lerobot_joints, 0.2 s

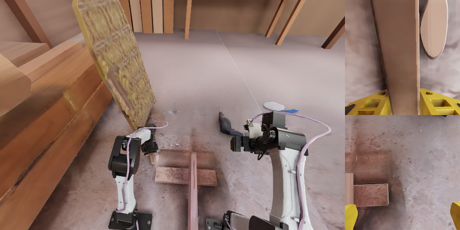R joints -14 78 97 -83 -6 -12, 277 -281 308, 44 0 -90, -1 -100 0, 94. L joints -5 116 76 -49 -1 -25, 363 201 14, 1 1 -100, 34 -94 0, 25. Camera -59 37 842, 69 4 -72, 7 -100 1
{"right_j1.pos": -13.7, "right_j2.pos": 78.0, "right_j3.pos": 96.8, "right_j4.pos": -83.2, "right_j5.pos": -5.7, "right_j6.pos": -11.8, "right_grip.pos": 99, "left_j1.pos": -4.9, "left_j2.pos": 116.0, "left_j3.pos": 75.7, "left_j4.pos": -48.8, "left_j5.pos": -0.6, "left_j6.pos": -25.0, "left_grip.pos": 27}

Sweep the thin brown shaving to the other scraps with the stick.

{"right_j1.pos": -13.7, "right_j2.pos": 78.0, "right_j3.pos": 96.8, "right_j4.pos": -83.2, "right_j5.pos": -5.7, "right_j6.pos": -11.8, "right_grip.pos": 100, "left_j1.pos": -10.4, "left_j2.pos": 119.5, "left_j3.pos": 81.1, "left_j4.pos": -51.6, "left_j5.pos": -0.3, "left_j6.pos": -16.1, "left_grip.pos": 27}
